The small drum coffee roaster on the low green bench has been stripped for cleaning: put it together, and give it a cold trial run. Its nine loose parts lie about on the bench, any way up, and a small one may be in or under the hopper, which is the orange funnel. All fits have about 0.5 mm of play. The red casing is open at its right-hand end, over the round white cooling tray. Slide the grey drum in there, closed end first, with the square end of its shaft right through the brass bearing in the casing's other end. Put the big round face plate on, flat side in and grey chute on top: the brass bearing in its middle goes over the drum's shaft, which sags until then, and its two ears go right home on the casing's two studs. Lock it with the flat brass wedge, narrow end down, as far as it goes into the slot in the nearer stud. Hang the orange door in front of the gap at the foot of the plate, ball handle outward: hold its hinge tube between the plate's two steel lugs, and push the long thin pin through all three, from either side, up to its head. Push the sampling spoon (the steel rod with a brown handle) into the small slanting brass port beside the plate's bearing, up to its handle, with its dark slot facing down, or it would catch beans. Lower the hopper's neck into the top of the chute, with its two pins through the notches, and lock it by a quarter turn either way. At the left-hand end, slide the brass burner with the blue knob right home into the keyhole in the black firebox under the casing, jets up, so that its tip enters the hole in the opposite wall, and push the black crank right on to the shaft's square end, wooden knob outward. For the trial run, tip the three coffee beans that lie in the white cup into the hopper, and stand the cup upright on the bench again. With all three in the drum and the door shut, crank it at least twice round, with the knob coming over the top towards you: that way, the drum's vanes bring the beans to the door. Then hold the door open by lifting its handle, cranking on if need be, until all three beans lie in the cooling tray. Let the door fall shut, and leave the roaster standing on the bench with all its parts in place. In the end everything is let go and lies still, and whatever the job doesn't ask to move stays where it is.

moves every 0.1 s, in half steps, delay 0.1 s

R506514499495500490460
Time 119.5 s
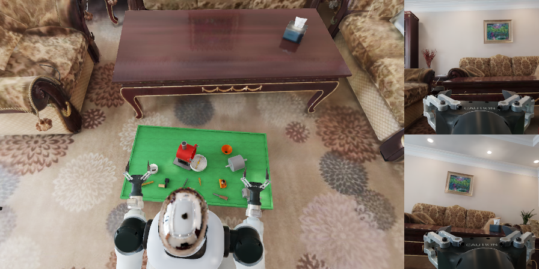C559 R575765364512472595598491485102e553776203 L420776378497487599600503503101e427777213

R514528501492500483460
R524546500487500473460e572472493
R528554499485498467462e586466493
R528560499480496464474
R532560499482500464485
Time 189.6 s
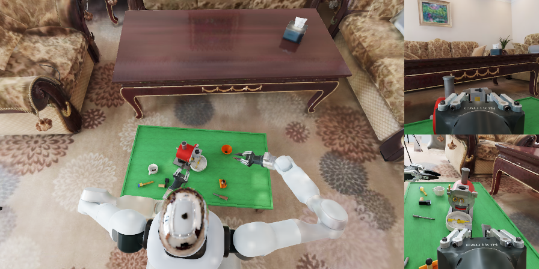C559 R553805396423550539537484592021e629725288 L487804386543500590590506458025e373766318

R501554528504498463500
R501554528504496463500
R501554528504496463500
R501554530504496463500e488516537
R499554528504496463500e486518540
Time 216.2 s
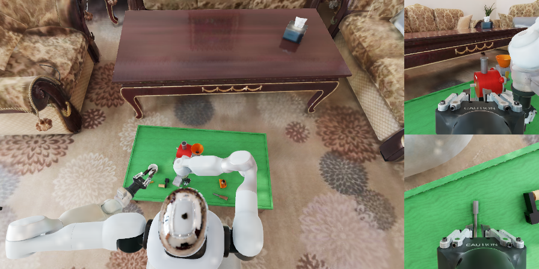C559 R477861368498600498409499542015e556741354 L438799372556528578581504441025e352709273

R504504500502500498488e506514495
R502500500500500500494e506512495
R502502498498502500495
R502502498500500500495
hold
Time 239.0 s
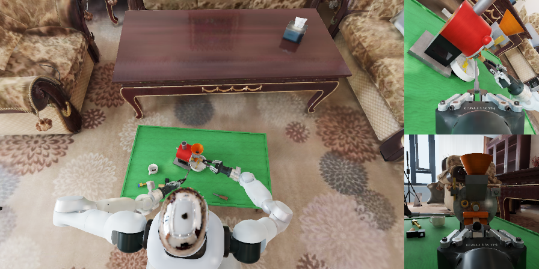C559 R508836401409501542542499591019e599781300 L481835370571541558564429471011e359749303

hold
hold
R494502503500502502490
R488502505
R488500505502500502490
R490498505e483518492
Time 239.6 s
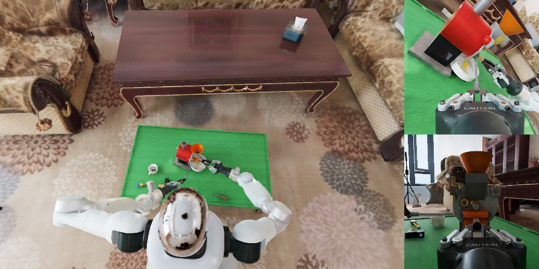C559 R507837402410501543543500590019e598782300 L481835370571541558564429471011e359749303

R492496505e483520488
R494496503
hold
hold
hold
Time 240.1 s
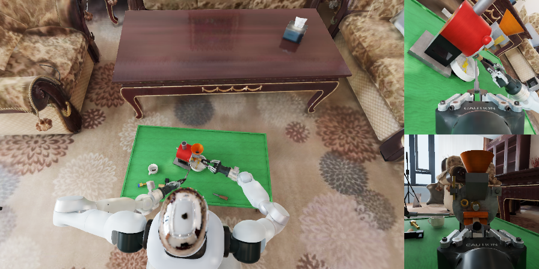C559 R506837402410500543543499590019e595785299 L481835370571541558564429471011e359749303

L502500504497500494490
R498498502498502502490 L505500510495500488490
L504502516492500483490
L504502518492500481490
Re489514489 L502504518492500481490
Re486516485 L504502518492500483490
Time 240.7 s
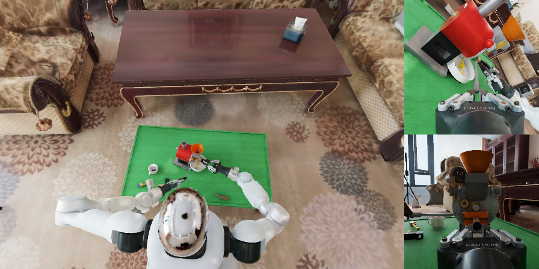C559 R506837402410500543543500590019e595785298 L483834372576534556554419476011e360751304

L501504512495500490490
L501502508495500492490
L501500506495500490490
L501500506
Re491510491
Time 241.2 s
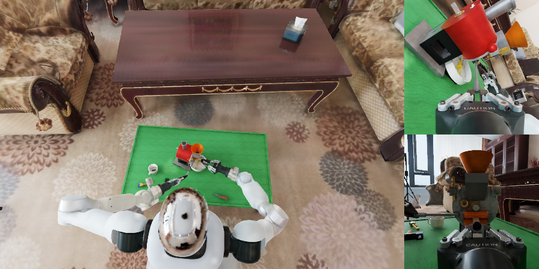C559 R506837402410500543543500590019e594787297 L483834375579529554546413479011e361753305

Re491510493
hold
L500500502
L503500506
L503500508
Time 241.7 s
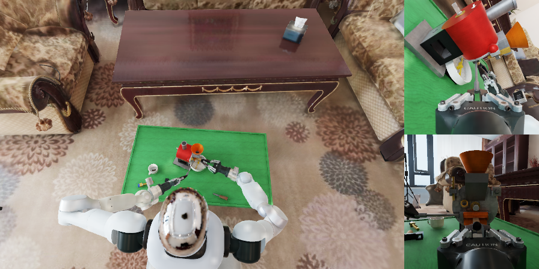C559 R506837402410500543543500590019e593788296 L484834375579528554545413480011e361754305

L503500510
Re491510493 L501500508
Re491510493 L500500504
hold
hold
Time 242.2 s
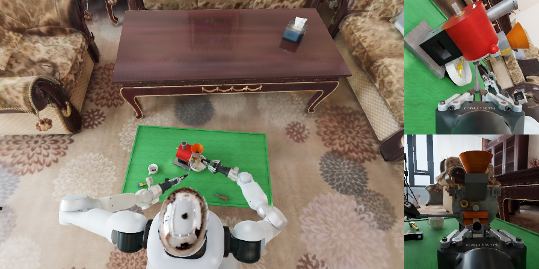C559 R506837403410500544544500590019e592789295 L484834376579528554545413480011e361754305

hold
hold
hold
hold
hold
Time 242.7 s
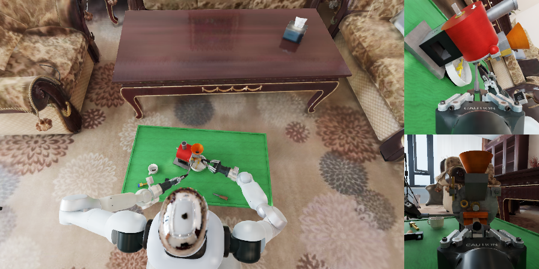C559 R506837403410500543543500590019e592789295 L484834377579528554545413480011e361754305

hold
L500500502
L503500506
L503500508
L505500508
L505500506
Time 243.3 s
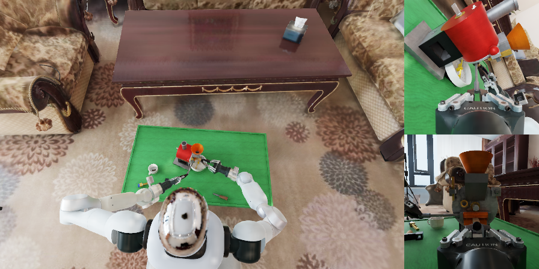C559 R506837403410500544544500590019e592789295 L485834377579528554545413480011e362755306

L503500508
L502500504
L502498504
L500498504
L500498504
L500498504
L500498504
L500498504
L500498504
L500498504
L500498504
L500498504
L500498504
L500498504
L498498498498502502490
R500498500 L495498494
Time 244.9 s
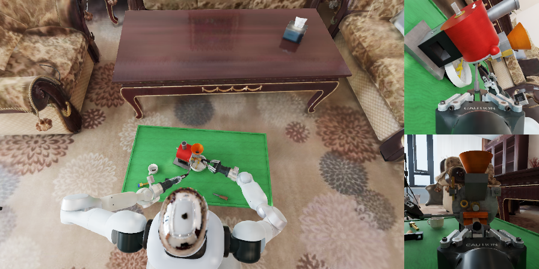C559 R506837403410500544544500590019e592789295 L485835378579529554545413480010e362755306

L496498496
L498500498
R500500502 L500500500
Re487512493
R500498502e487512491 L500500502
R500496502
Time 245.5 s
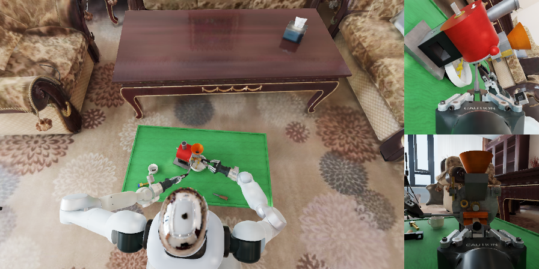C559 R506837403410500543543500590019e591790294 L485834378579530553546413480011e362754306

R500498500
R502498500
L500500502
R502502500
R500502500e485514491
R498502500e483514492 L500500502
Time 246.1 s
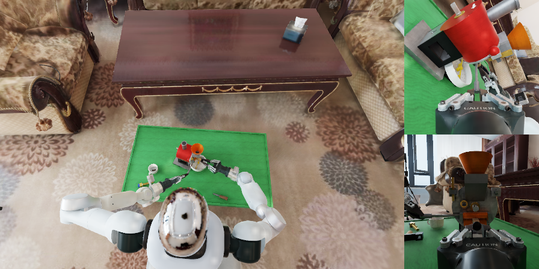C559 R506836403410500543543500590019e590791294 L485834378579530553546413480011e362754306

R498500502
R498498500
R500500500
hold
hold
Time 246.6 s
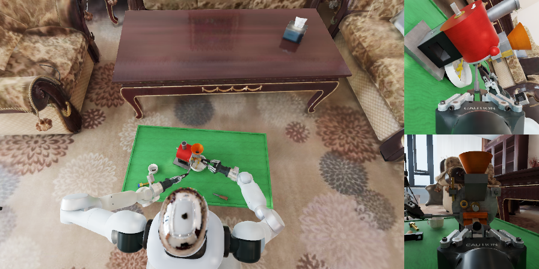C559 R506836403410500544544500590019e589792292 L485834378579530553546413480011e362754307

Re492508497
Re492506497
hold
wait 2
L503500506
L505500512
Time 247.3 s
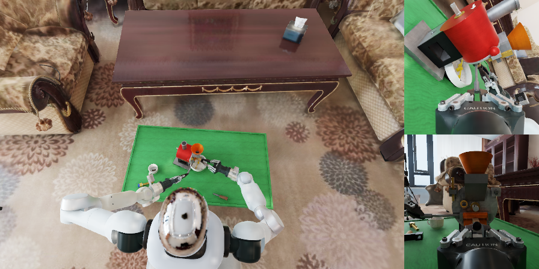C559 R506836403410500544544500590019e588793292 L485834379579530553546413480011e362755307

L508500517500502500490
L508500517
R500500500502500500514 L510500519
R500500500502500500509 L510500519
R500500500500500500507 L510500521
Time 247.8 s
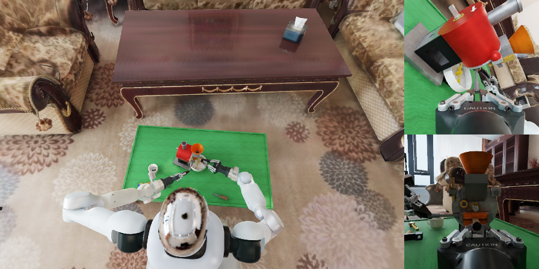C559 R506836403410499544544500590023e588793292 L487834383580530552546413480010e363756309

R500506496e489508493 L510500521
R499506494e489510491 L507500511
R500504496 L507500509
R500506496 L507502511
R500504498 L507500513
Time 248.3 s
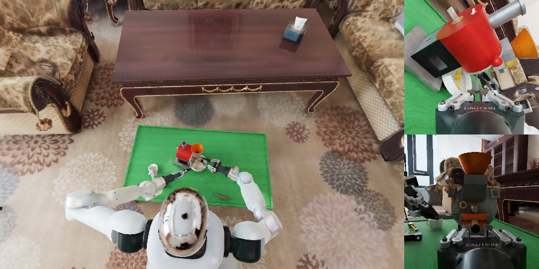C559 R506836403410499544544500590027e586794291 L489834387580530552546413480010e365758311

L507500511
L507500511
L507500511
L505500508
Re489508493 L502500502
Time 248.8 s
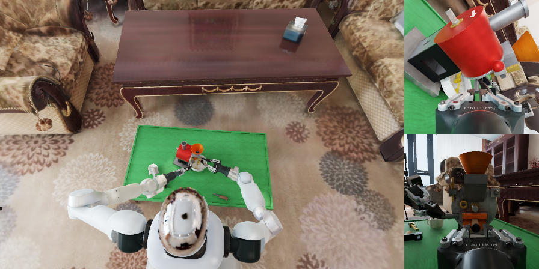C559 R506836403410500544544500590027e586794291 L490834390580530552546413480010e366759312

Re491508493
hold
hold
hold
hold
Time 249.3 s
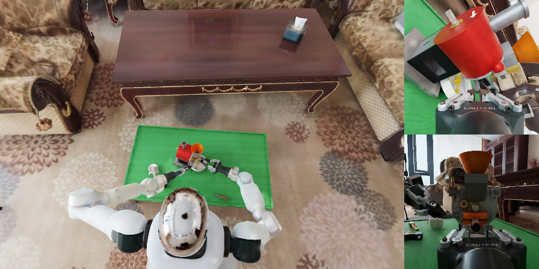C559 R506837403410500544544500590027e585795291 L490834390580530552546413480010e366759313

hold
hold
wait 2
L502500502500498500490
L504500504500494500490
L504500504
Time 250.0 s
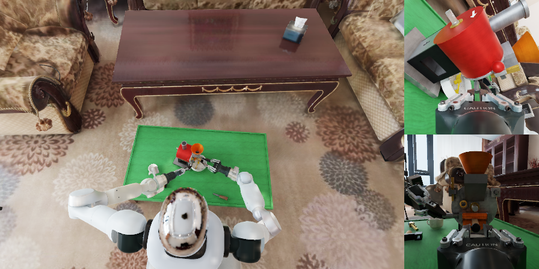C559 R506836403410500544544500590027e585795291 L490834391579530553546413480010e366759313

L504500504
L502500504498498502490
L503498506496496502490
L502500504500498500490
L502500504506500497490
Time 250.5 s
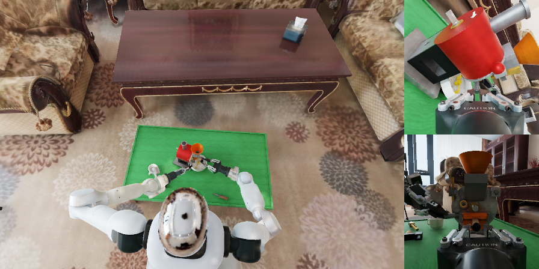C559 R506836403410500544544500590027e585795291 L491834391578531555547414482011e367760313

L500500504506504497490
Re489508493 L500500502502506500490
Re489508493 L500498502496504502490
L500498502494502503490
L502498500496498502490
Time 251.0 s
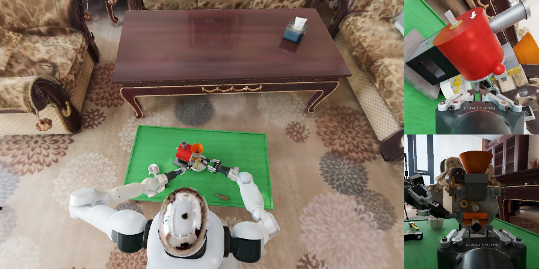C559 R506836403410500544544500590027e584796290 L491834392579530553546414481010e367760313

L502500502498492500490
L502500502504494498490
L502500502508498497490
L502500502504502500490
L500500500498504500490
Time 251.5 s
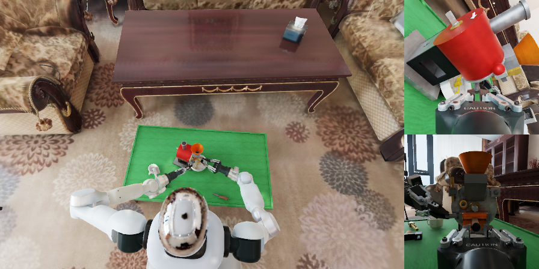C559 R506836403410500544544500590027e584796290 L491834392578529556547414481011e367760313

hold
hold
hold
hold
R500498500500500500507 L502500504
R500498502500500500507 L505500508
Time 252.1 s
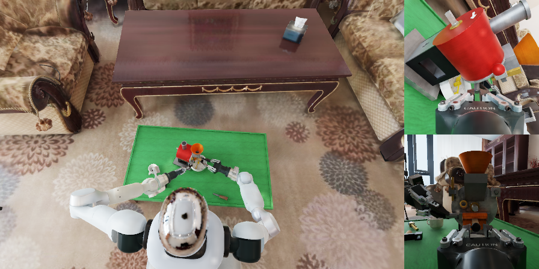C559 R506836403410500544544500590028e584796290 L491834392578530554546414481010e367760313

R517498492500500500506 L505500510
R535498484 L507500509
R531500489 L505500506
R525498491 L502500504
R523496490
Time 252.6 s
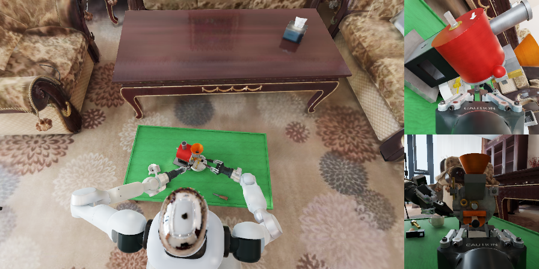C559 R510837401410500543543500590033e586795288 L492834394579530554546413481010e368761314

R529500489e503502486
R521498490e499504486
R514498495
R510498495
R514498495
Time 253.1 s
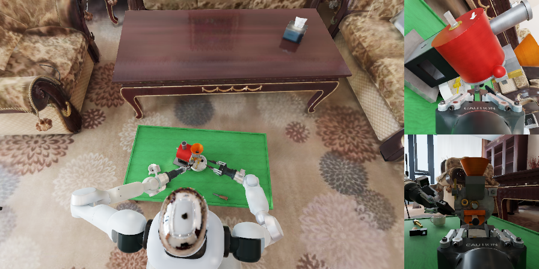C559 R515837398410500544544500590033e587795285 L492834394579530554546413481010e368761314

R516498494
R516498494
R512498497
R508498499
R504498500e494504497
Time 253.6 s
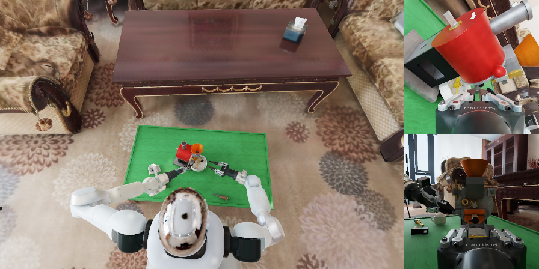C559 R518837397410500543543500590033e588795284 L492834394579530554546413481010e368761314

Re494504497
hold
hold
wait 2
L502500500500500500515
L502500498500500500515
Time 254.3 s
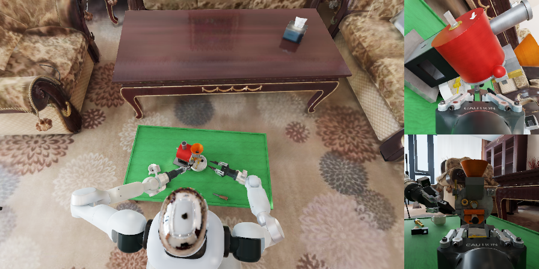C559 R518836397410500544544500590033e587795284 L492834394579530554546413481011e368760314

L500500500500500500513
L498500500500500500505
L483494490
L470490479
L474494482
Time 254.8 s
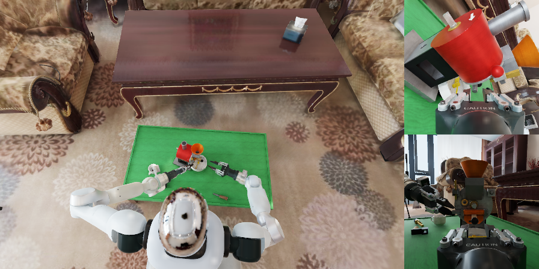C559 R518836397410500544544500590033e587795284 L491833393579530554546413480025e367759313

L480494482
L480494482
L476496482
L482496484
L487498487
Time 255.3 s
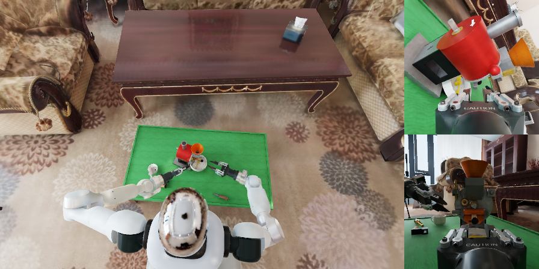C559 R518836397410500544544500590033e587795284 L485831389579530554546413481025e363755310

L489500489
L489498489
L487498487
L487498487
L489500489
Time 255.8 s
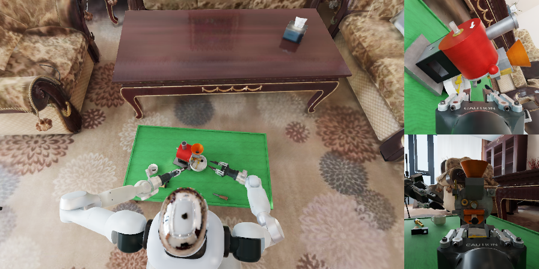C559 R518836397410500544544500590033e587795284 L483830387579530554546413481025e361753308

L493502495
L498504496
L500504496
L500504496
L500504496
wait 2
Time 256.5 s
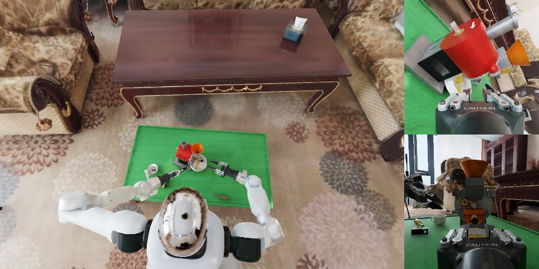C559 R518836397410500544544500590033e588795283 L482830386579530554546413481025e361752307

hold
R516504478495498494506
R534510454489496489506
R547512443486496485500
R544508441487496487500
R542508440487496487500
R526504463493498493500
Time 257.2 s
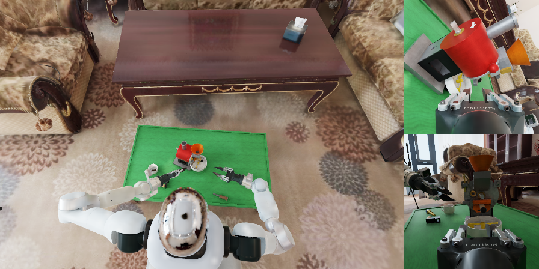C559 R527839385409513540541505591039e597790274 L482830386579530554546413481025e361752307

R526504463493498493500
R533506452489496489500
R548512441484496485500
R528502463491498491500
R528504461491498493500
